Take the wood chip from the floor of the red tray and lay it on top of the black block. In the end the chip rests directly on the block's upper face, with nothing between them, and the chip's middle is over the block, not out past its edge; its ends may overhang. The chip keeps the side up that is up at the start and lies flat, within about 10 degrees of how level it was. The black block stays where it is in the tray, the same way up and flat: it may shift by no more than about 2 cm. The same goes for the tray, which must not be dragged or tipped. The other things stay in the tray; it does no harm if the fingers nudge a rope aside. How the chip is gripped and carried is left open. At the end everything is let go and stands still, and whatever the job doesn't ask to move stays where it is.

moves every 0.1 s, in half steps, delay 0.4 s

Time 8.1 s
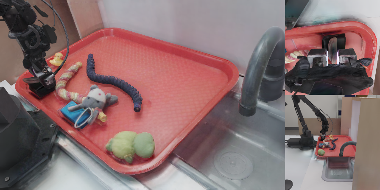C540 R436570355500600499435501576015

R500500500500500500513
hold
hold
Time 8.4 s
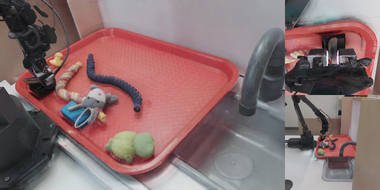C540 R436570355500600499435501576022

hold
hold
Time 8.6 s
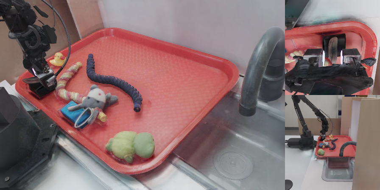C540 R436570355500600499435501576029

R501474499500500500505
R503448497500500500505
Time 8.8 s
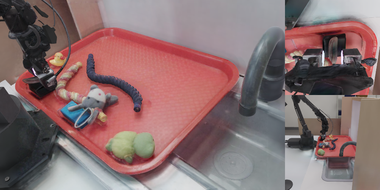C540 R436570354500600498435502576030

R521414490501500499524
R540390492507500499522
R566400476508504497513
R585418463508506497500
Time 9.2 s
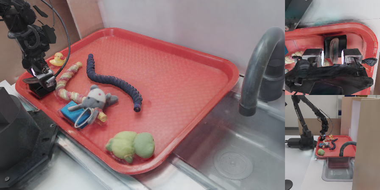C540 R436566352499600494434504575038

R586448456504508499500
R582466460504510499500
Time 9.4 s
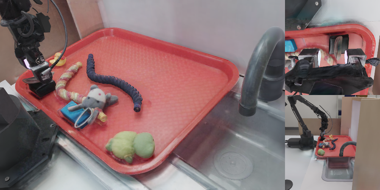C540 R439558351499600495433503574054

R561480467503508497500
R544486476501508499500
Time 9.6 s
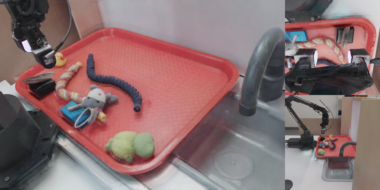C540 R446551348499600496432502573055

R521492487
R510494496
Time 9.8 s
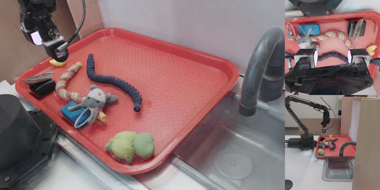C540 R454548344500600498432501573055

R501494499
R501494499
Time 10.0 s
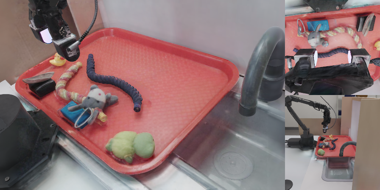C540 R458547341501600499434501575055

R501494499
R501494499
